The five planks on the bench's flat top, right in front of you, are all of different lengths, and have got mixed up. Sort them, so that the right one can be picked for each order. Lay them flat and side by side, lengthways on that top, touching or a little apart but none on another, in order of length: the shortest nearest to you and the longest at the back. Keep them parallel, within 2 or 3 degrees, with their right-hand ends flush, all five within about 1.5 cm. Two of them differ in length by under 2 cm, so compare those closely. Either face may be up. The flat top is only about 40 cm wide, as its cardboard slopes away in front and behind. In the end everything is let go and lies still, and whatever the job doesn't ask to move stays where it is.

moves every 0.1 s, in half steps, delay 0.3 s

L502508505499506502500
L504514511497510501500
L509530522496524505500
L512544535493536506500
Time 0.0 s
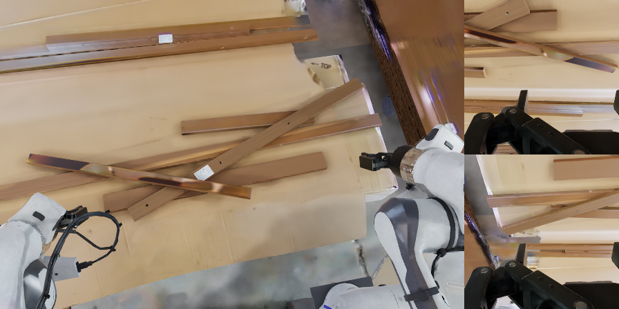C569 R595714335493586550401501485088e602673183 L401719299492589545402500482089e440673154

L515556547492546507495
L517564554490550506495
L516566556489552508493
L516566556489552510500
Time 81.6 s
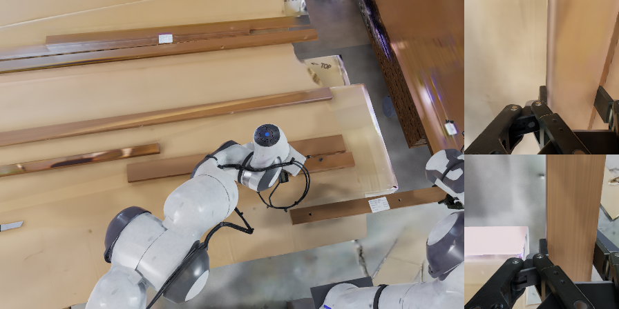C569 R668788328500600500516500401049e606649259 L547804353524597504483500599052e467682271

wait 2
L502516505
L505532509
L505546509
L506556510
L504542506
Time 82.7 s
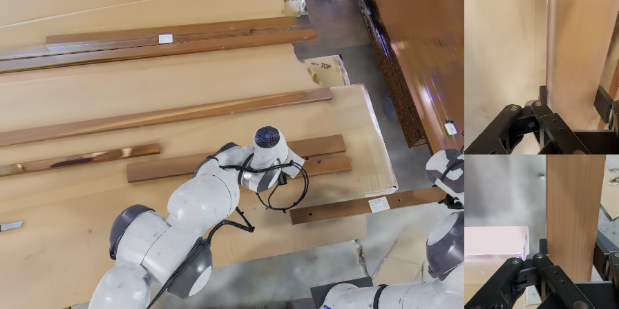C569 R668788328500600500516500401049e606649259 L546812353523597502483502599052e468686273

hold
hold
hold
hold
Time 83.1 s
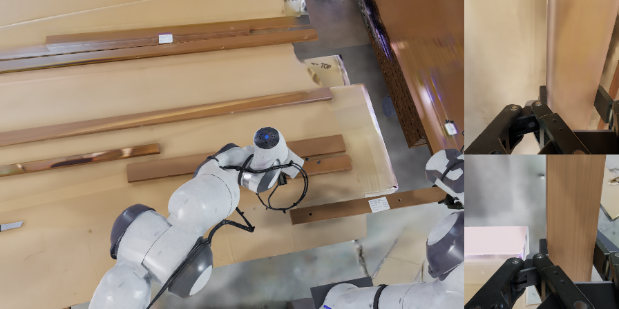C569 R668788328500600500516500401049e606649259 L546812353523597502483502599052e468686273

L500504496
L500502496501502498514
L500500496500502500512
L500500496500502500512
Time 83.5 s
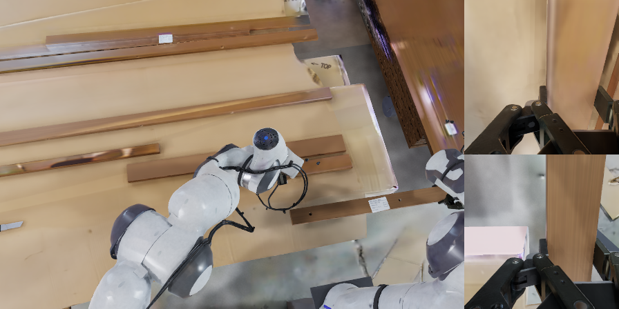C569 R668788328500600500516500401049e606649259 L547812354524597504483500599052e468687273

L499498497498500499508
L497500496
L495500497
L495502496
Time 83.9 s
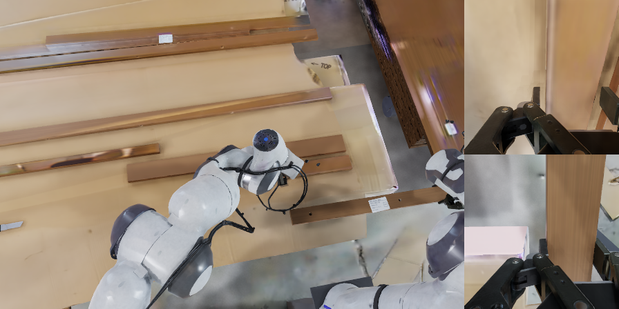C569 R668788328500600500516500401049e606649259 L547812354525597504483500599065e468687273

L498502495
L498502495
L498500495
L500500496
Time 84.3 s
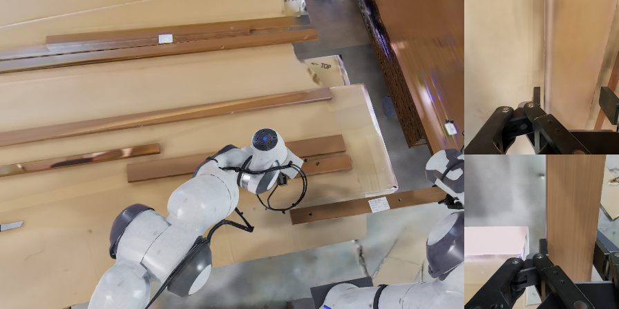C569 R668788328500600500516500401049e606649259 L547812354525597504483500599064e468686274

L498482495
L498464495
L485438495
L472418494
L470428493
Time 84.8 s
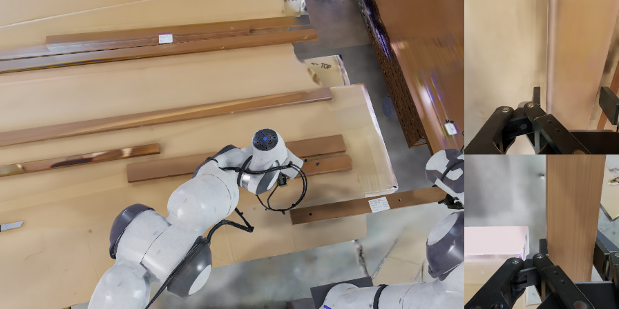C569 R668788328500600500516500401049e606649259 L547811354525597504484500599064e467685273

L446444492499500502500
L426464492
L412478494498500504500
L405482495
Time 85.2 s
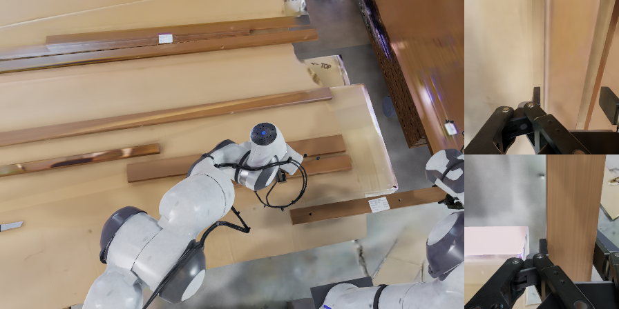C569 R668788328500600500516500401049e606649259 L543800354524597504484500599064e464679270

L402480496
L404478497499498502500
L429480495
L432478495
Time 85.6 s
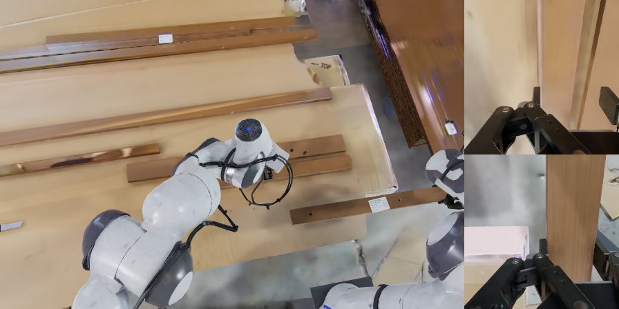C569 R668788328500600500516500401049e606649259 L529798354522597503484500599064e458674268

L430478494499500502500
L419478497
L435480498
R489500504 L429480500499498502500
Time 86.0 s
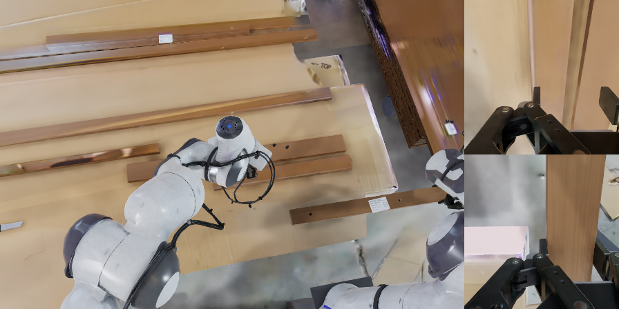C569 R668788328500600500516500401049e606649259 L519796354521598503484500599064e453670266

R479502508 L428478499
R469502510 L419476499
R471502511 L434480500500500500500
R451500515 L429478500501500503500
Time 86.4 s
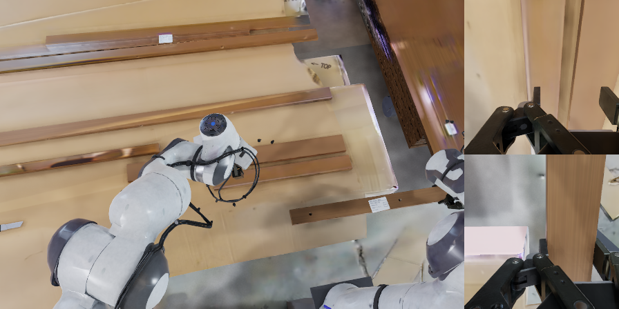C569 R668788328500600500516500401049e606649259 L506794355519598503484501599064e448666264

R434500522 L425478500
R418498528 L418476501
R430496522 L432480503
R424492522 L426478503501498503500
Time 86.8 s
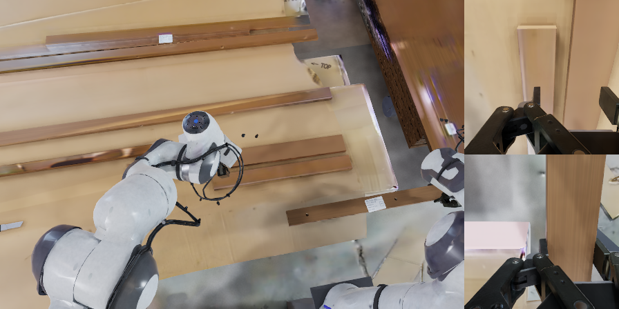C569 R663789330499600499517499401049e606649260 L495792355518598502484501599064e444663261

R419490522 L423478504
R409490524 L414476504500498504500
R423490519 L432478503
R418490519 L428478504
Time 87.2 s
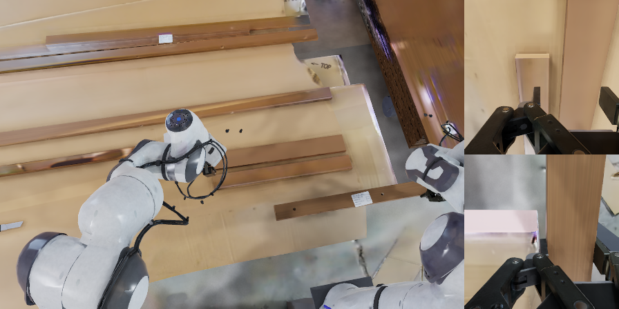C569 R653790334500600498517498401049e604649260 L483789355517599502484500599064e440661259

R416490518 L423476504
R408490521 L412476505501500503500
R424490515 L429480506
R422490516 L427478505
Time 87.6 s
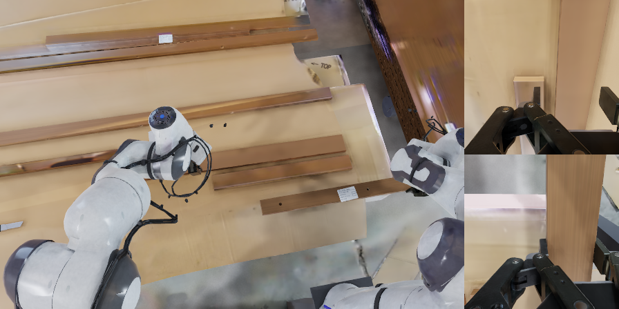C569 R642790338500600499517499401049e603649259 L472787355515599502484501599064e437659257

R421492518 L424478506501498503500
R410492522 L415476507
R426492516 L431478505
R422492516 L427478505501498503500
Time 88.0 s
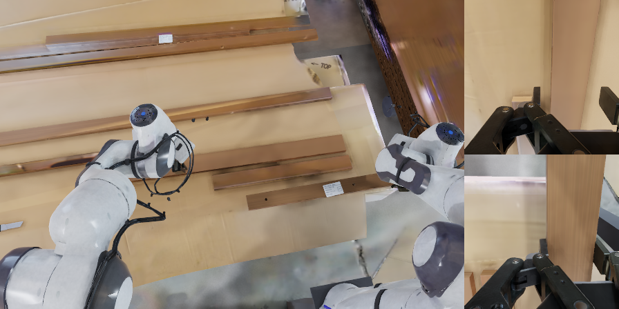C569 R631791342500600499517499401049e601649260 L460785356514599502484501599064e434657255

R421494518 L424476506
R411494520 L413476508500500504500
R426496516 L430480507
R423496519 L425478509
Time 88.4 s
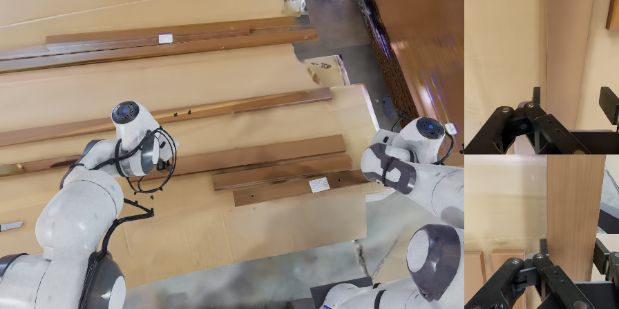C569 R621790346500600499518499402049e599649260 L448783356513599501484501599064e432656253

R421498523499506502490 L422476512
R413498530499506502490 L410474513502500505500
R428500526500506500490 L425478513
R427504528498506499490 L422476516501500507500
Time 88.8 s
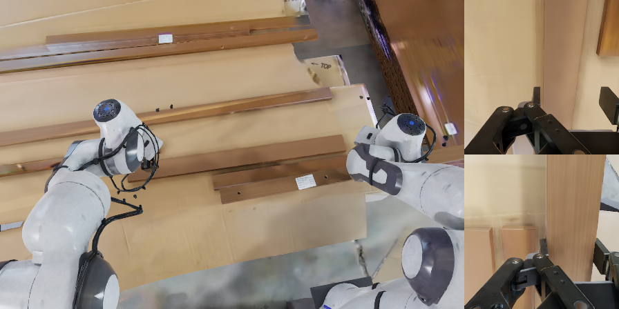C569 R611790349500600500518500402049e597649261 L439781356512599501484501599064e430656252

R425508529498508499490 L417476516499500506500
R416510533496508498490 L407474518499500506500
R432510528496508498490 L421478518501500507500
R428510530496506498490 L415478520501502507500
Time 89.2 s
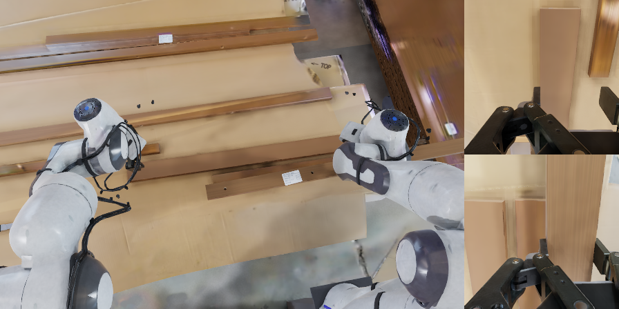C569 R598789353499600501519501402049e594649262 L426779356511599501483501599064e427655251

R425510529496506498490 L414478519500502509500
R417510532496506500490 L403476518498502508500
R431508525496508500490 L420480520499500506500
R426510525494508499490 L415480520499500506500
